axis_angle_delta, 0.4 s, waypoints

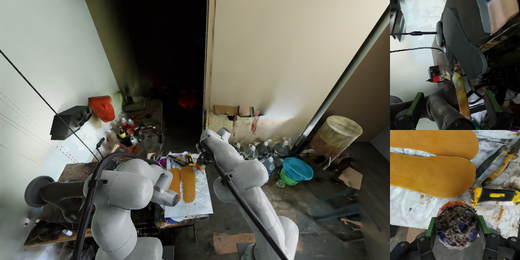R 583 -18 117, -14 50 -85, 96 27 0, 59. L 400 421 99, 44 81 -39, -14 -37 -92, 86. Camera -114 42 1160, 71 -2 -71, -3 -100 -1

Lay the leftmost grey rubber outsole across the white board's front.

right position: 0.0 0.0 0.0; rotation: 0.86 0.29 -0.42 0.3; gripper: 2.0
left position: 1.8 1.3 -1.3; rotation: -0.48 -0.83 -0.29 1.9
